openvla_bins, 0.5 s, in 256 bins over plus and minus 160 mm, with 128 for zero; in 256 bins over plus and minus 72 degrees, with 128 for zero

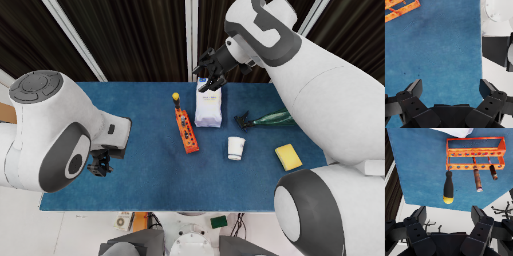R 23 -166 725, -67 42 60, 25 90 -35, 68. L -225 73 592, -2 41 91, -10 91 -41, 85. Camera 879, 0 -39 -92

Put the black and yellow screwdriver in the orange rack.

128 128 128 128 128 128 205 128 128 128 128 128 128 255
